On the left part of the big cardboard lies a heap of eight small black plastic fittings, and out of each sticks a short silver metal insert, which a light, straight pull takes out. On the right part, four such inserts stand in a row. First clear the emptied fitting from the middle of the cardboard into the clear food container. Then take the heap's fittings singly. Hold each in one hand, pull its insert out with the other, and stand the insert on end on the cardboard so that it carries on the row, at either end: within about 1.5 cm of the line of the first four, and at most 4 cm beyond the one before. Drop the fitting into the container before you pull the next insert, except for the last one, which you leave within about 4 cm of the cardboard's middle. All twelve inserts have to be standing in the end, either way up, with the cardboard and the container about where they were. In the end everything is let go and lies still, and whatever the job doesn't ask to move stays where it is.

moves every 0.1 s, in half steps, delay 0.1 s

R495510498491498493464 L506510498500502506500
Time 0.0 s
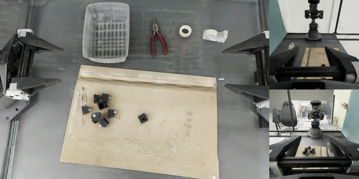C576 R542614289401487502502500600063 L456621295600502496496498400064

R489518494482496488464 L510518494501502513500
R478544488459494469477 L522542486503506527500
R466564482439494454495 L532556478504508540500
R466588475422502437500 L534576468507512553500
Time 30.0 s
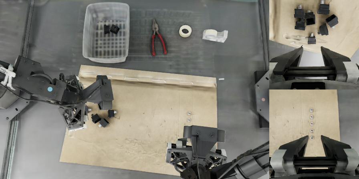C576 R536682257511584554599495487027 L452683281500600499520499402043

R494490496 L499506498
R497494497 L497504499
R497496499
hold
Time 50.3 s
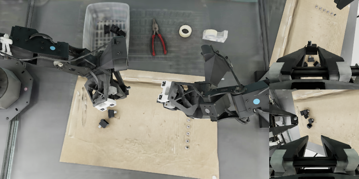C576 R511647282439577518575564480027 L490658289558579480504474404025

R448468567509502531500 L548442532536546452490
R465492536506500515500 L533454523523526467490
R479510517504498505500 L525464518512512478490
R490518506 L518472512505502487490
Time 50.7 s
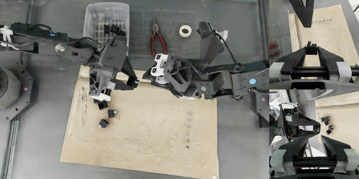C576 R503640292426564522561577480027 L496652292569569477470498404025

R493512505 L514476514502498490490
R495512504 L512482512501496493490
R498512505 L511480511501496493490
R497514503 L509480511500496494490
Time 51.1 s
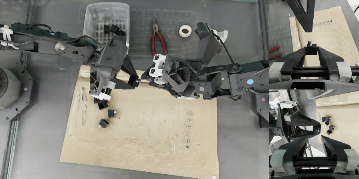C576 R503640292426563522560577481027 L496651293570567477469500405025

R496510506 L511480511500496494490
R498510505 L509482507
R499506503 L507484506
L503490503
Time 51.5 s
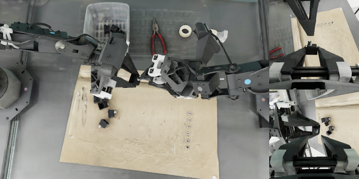C576 R502641293426564522561577481027 L497650294571566478470500404025

L501490502
L503492501
L500496500
hold
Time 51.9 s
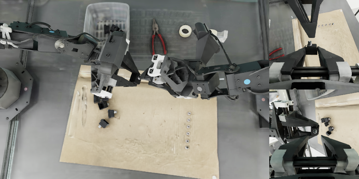C576 R502642293426564522561577481027 L497649294572566478471500404025

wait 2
R497504503
R493510505
R486516508
R483520511
R482514510
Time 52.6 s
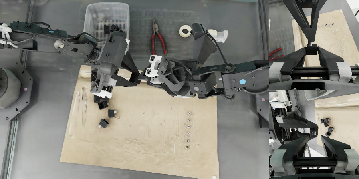C576 R501644294427564522562577482027 L497649294572565478471500404025

R483510507
R488502503
R489492500
R492488501
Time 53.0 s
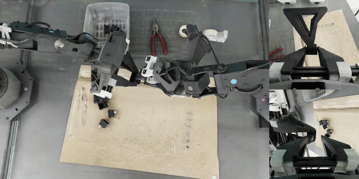C576 R499647295427565522563576482027 L497649294572565478471500404025

R493490499
R494488500
R494490500
R496494500
R497494499
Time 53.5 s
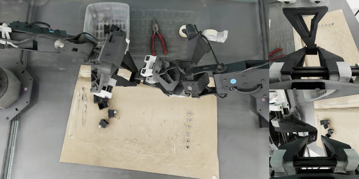C576 R498646295427564522562576482027 L497649294572565478471500404025

R500498500500500500472
R500496500500500500472
R500500500500500500486
R502502499500500500493
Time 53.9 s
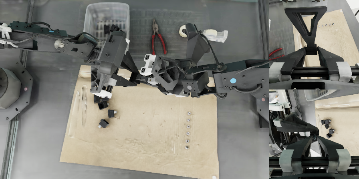C576 R498646295426564522561577481008 L497649294572565478471500404025

R502500499502500499493
R502502499499500498493
R506498498
R512492497
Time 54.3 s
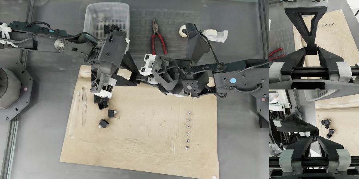C576 R498645295427564522561577481008 L497649294573565478471500404025

R519486494
R525482492
R531486481500498496493
R533492469500496489493
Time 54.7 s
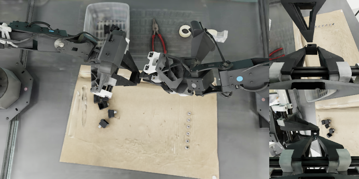C576 R501643295427564523561577480008 L498649295573565478471500404025

R551510431496492469493 L493508514501500508490
R566520399491492452493 L486514528502498514490
R582558364487488438493 L467526572502490530490
R590590347484486431493 L455536610504484542490
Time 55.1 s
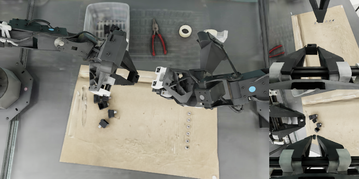C576 R510646283441579519576562481008 L495651297568570478471499404025

R595638343484484424493 L444546641506480552490
R596660345482484425493 L435556651509478557490
R585664367484486435493 L431558650509478559490
R574656387484488446493 L429558651510476561490
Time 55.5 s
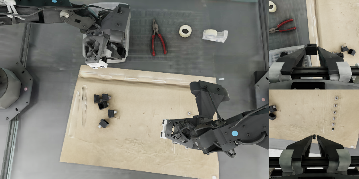C576 R526670257480598506597521485008 L485659319545588488483496402025

R547612431490494465493 L438550637512478554490
R525568461495498483493 L444544621511480547490
R511530485497500493493 L463530583509486531490
R507512491 L480516550505492517490
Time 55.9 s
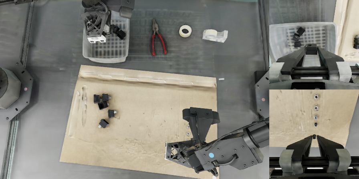C576 R533688246499600501599501489007 L474667341517599498496498400025

R506504493 L493508525503496507490
R504502494 L500504511
R503502497 L501502508
R506500498 L500502506
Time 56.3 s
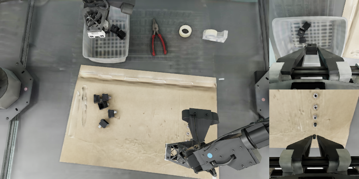C576 R534689245500600500599500489007 L472669345512599500497500400025

R503500497 L500502506
L500502506
L500500506
hold
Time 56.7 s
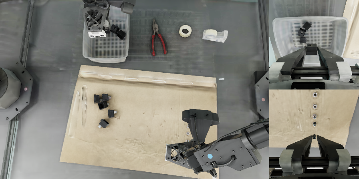C576 R534689245500600500599500489007 L472669346512599500498500400025

hold
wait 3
R500508500 L500516500
R500514500503502501493 L500532500500502500490
R500528500 L496562500498504501490
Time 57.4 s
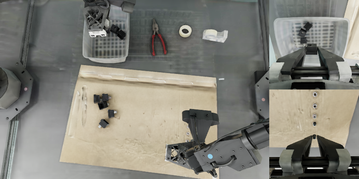C576 R534689245500600500599500489007 L473670347512599500498501400026

R502536499 L490584498497506503490
R505534502 L490580496497504503490
R508528503 L490566496
R510520504 L491542493
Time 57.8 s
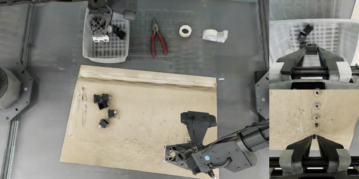C576 R533693244499600500599501489007 L473681347512599500497501400026

R509516505 L489524494
R509512505 L488512492499502503521
R510512504 L490508491499502503521
R509508505 L490510491499502503517
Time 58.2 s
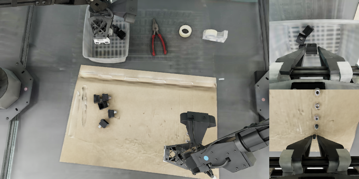C576 R533694244499600500599501489007 L473684348512599500497501400035

R509508505 L491508493
R509508505 L492506492
R509508505 L496502495
R508506503
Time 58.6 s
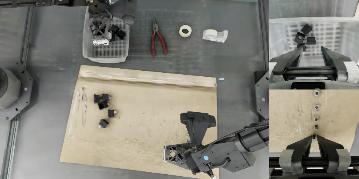C576 R533695244499600501599501488007 L472685347511599500497500400045

R505504502
hold
L500474500
L500452500
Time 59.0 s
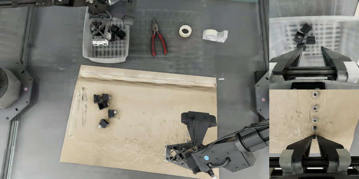C576 R534695244500600501599500488007 L471685347511599499496500400045

L504422494501508497500
L511402489503514497500
R500500500502500499521 L510426461507538497500
R500500500502500499521 L511454433510562498500
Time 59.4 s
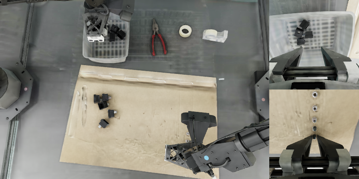C576 R534696245500600501599500488009 L470675345509600498490499401045

R499498498500500500516 L509476388511594500500
R497496499 L501490357510616504500
R497476499 L498492340510628504500
R497456499 L496494335510634504500
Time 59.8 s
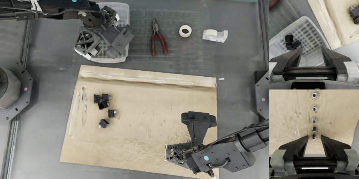C576 R534696245501600502599500488027 L471671326508600499435504424045

R494432496 L494496336510636504500
R492420497 L492496336510634504500
R490432498 L492498341509632505500
R491448495 L491498343507630506500
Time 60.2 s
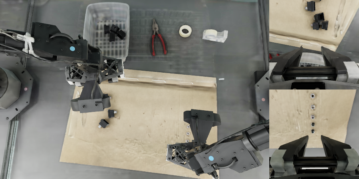C576 R535687245502600502599499488027 L470671296505600500400505501045

R492468497 L495526368504608505500
R492480497 L502552391503588503500
R492486497 L505568429502556504500
R492488497 L504572457501532502500
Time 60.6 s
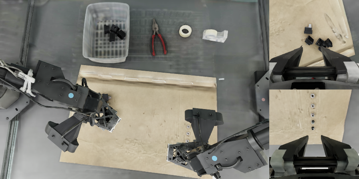C576 R535683245502600503599499488027 L469676274502600500422502562045

R494488496 L500550480501514502500
R494488496 L499528492501506502500
R494490496 L494514496
R495494498 L495510498
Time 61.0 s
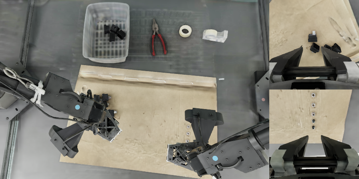C576 R534682245501600502599500488027 L470682271503600499428503570045

R497496499 L495510498
L495508498
L495508498
L495504498
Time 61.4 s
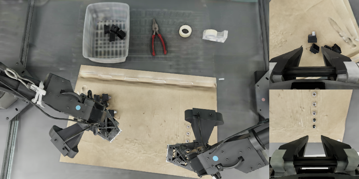C576 R534682245500600502599500488027 L469683271503600499428502570045

hold
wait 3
L496514500501496502500
L493528499502492504500
L495546498502490504500
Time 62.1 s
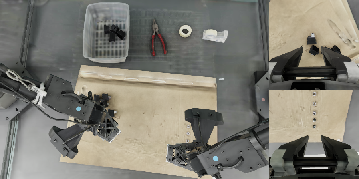C576 R534682245500600502599500488027 L468685270501600500428501569045

L497556497501490502500
L503548497500492500500
L509536496
L506520498
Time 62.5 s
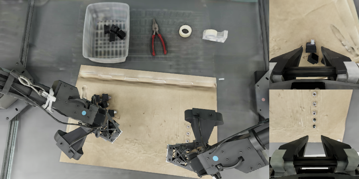C576 R534682245500600502599500488027 L468693270500600501425499566045

L504508498
L504500500
hold
hold
hold
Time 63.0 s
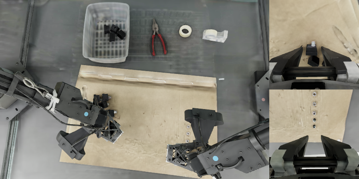C576 R534682245500600502599500488027 L468695270500600501425499566045

hold
hold
L503500501499500498460
L502500499499500498460
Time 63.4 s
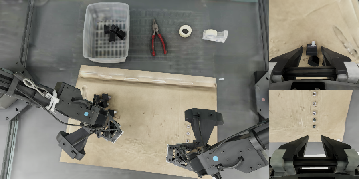C576 R534682245500600502599500488027 L469695270500600501424500565038

L500500500500500500470
L498500501500500500475
L498500501500500500475
L500500500500500500475
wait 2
L500474500
L498448501
